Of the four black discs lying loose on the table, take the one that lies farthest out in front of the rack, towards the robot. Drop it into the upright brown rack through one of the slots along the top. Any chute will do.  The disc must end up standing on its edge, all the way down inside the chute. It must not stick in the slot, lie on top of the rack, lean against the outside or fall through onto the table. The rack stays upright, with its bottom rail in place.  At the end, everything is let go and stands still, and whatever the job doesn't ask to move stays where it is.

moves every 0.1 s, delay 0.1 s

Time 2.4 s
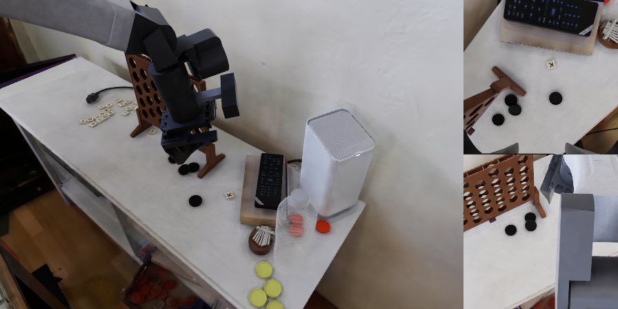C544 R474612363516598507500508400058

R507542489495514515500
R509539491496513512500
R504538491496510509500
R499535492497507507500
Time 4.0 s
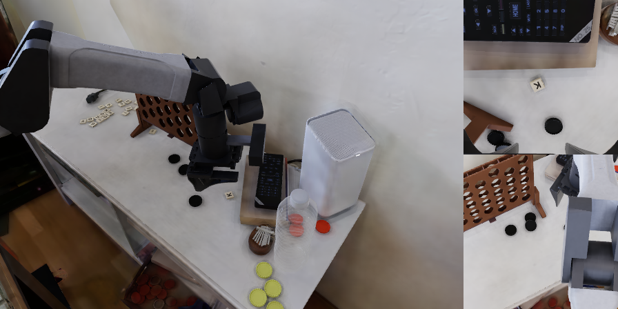C544 R481628363508600504485505401058

R489519491497501506500
R489519491497501506500
R490517492497501505500
R493511494498501504500
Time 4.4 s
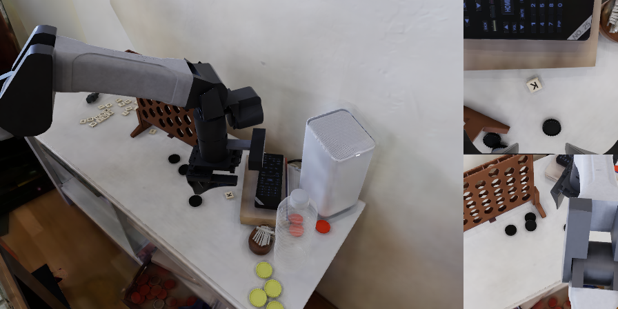C544 R480632361504600502484503401058

R496504497
R498501499
hold
hold
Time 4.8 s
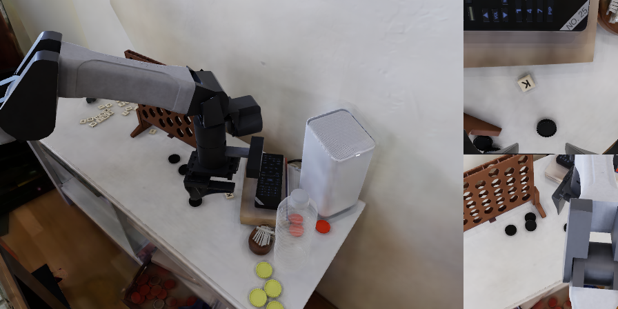C544 R478634360501600501483501401058

R501509499
R502517498
R502522497
R501522497
R501515499500499500500
R499510499
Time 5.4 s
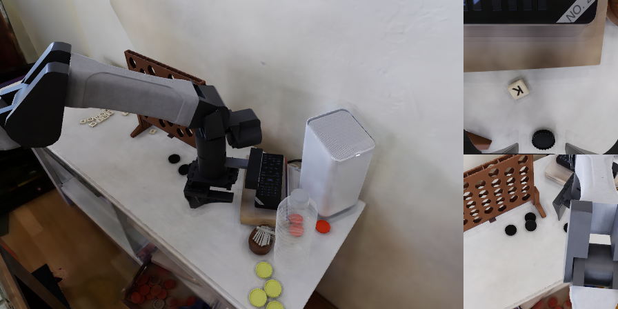C544 R478639359501600500483501402058

R496510499499499502500
R495511499
R497510499
R496509499499499502500
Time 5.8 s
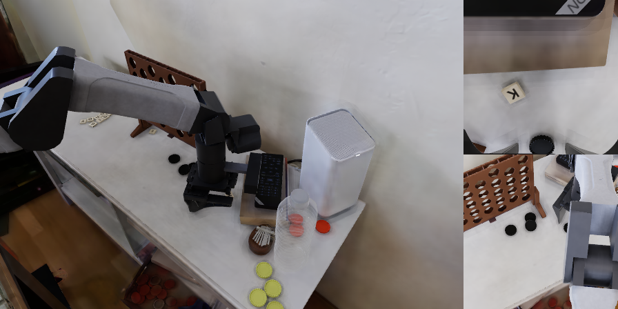C544 R477642359499600500483499402058

R495509499
R497508500
R497507500
R498507500
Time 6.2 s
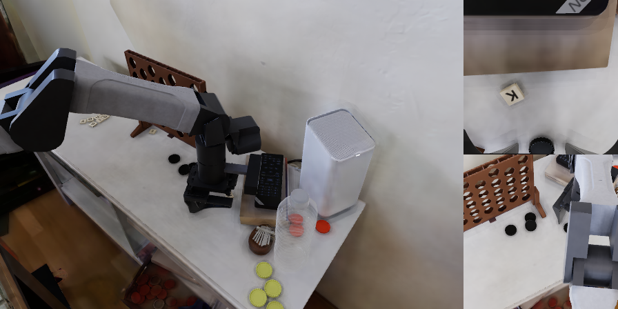C544 R477643359499600499483499402058

R497507500
R497507500
R497507500
R497507500
R496506500
R497506500
R496506499
R496506499
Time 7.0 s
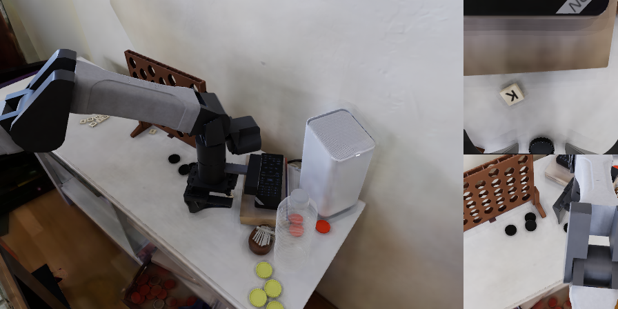C544 R477643359499600499483499402058

R496506498
R496506498
R496506498500500501495
R496506499500500501495
R496506498499499502492
R495506498499499502492
R496505498499500501492
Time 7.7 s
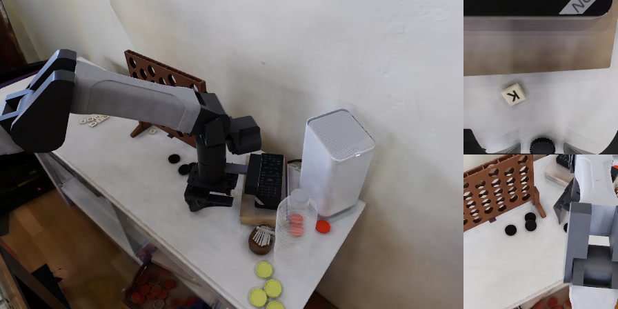C544 R477643359499600500483500401045

R500500500500500500492
R500500500500500500495
R500500500500500500492
R501500500500500500492
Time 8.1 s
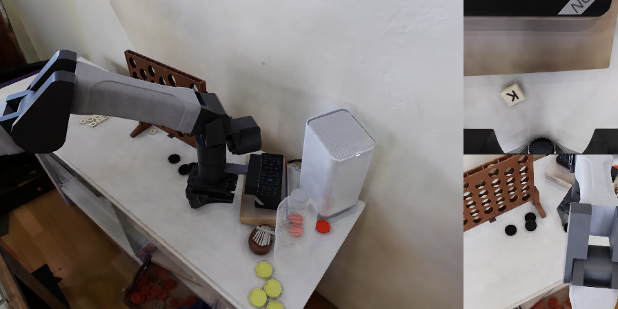C544 R477643358498600500483499401033

R501500502501500499492
R501500501500500499492
R500500501500500500495
R500500501500500500495
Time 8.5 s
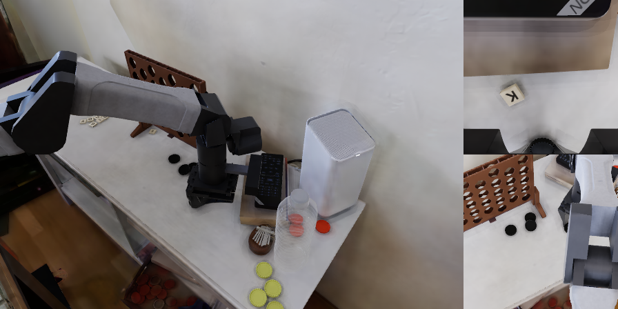C544 R477643359498600500483500401028

R500500501500500499495
R500500501500500499506
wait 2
R503493502500500498500
R507487503501500497500
R506475504503497491500
R505464505505494485500
R501454507507491481500
R498444509508488479500
